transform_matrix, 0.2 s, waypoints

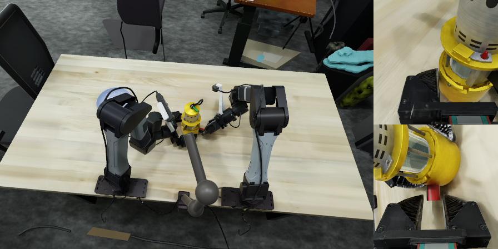R 278 -64 25, -34 75 -57, 71 -19 -68, 32. L 293 -4 28, 47 -81 -33, -86 -50 0, 84. Camera -170 -8 846, 50 3 -87, 9 -100 2
right matrix: 0.613 0.713 -0.342 0.278 0.636 -0.188 0.748 -0.064 0.469 -0.676 -0.569 0.025; gripper: 0.032
left matrix: 0.167 -0.864 0.474 0.293 -0.289 -0.503 -0.815 -0.004 0.943 0.000 -0.334 0.028; gripper: 0.084

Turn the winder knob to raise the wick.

right matrix: 0.613 0.711 -0.345 0.277 0.638 -0.189 0.746 -0.065 0.466 -0.678 -0.569 0.026; gripper: 0.027
left matrix: 0.171 -0.864 0.474 0.293 -0.286 -0.504 -0.815 -0.004 0.943 0.004 -0.333 0.029; gripper: 0.076
